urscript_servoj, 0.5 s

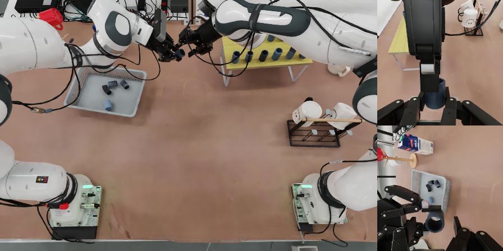R joints 24 23 20 -98 47 142 7, 515 49 314, -1 71 -71, 2 -71 -71, 65. L joints -3 13 -33 -116 -52 143 94, 511 72 292, 2 -71 -71, -100 -2 0, 33. Camera -91 18 1046, 36 1 -93, 0 -100 -1
servoj([0.4217, 0.3985, 0.3404, -1.7182, 0.8156, 2.4845, 0.1229]) # right
rq_move(67) # right
servoj([-0.0530, 0.2250, -0.5810, -2.0319, -0.9053, 2.5042, 1.6424]) # left
rq_move(159) # left

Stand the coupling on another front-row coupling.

servoj([0.4204, 0.3984, 0.3404, -1.7185, 0.8223, 2.4844, 0.1228]) # right
rq_move(237) # right
rq_move(254) # left
